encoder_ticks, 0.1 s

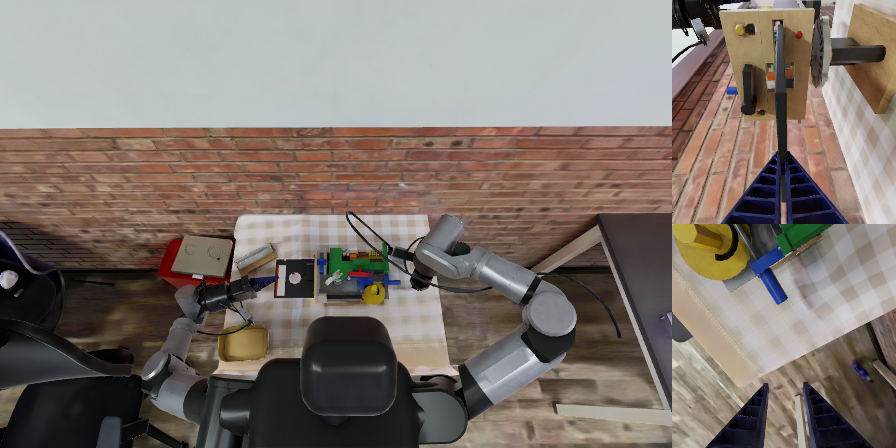R joints -114 -83 98 -112 71 -80 79, 338 -269 278, 0 -1 -100, 88 -48 0, 31. L joints -17 52 -25 -62 158 77 -60, 373 194 190, 27 -96 0, 0 0 -100, 6. Camera 25 -4 1296, 45 0 -89, -1 -100 0
755,1100,3162,775,2861,1143,2948,31,1853,2641,1768,1337,3845,2925,1369,6

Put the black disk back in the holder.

755,1100,3162,775,2861,1143,2948,32,1803,2660,1758,1389,3816,2964,1374,0
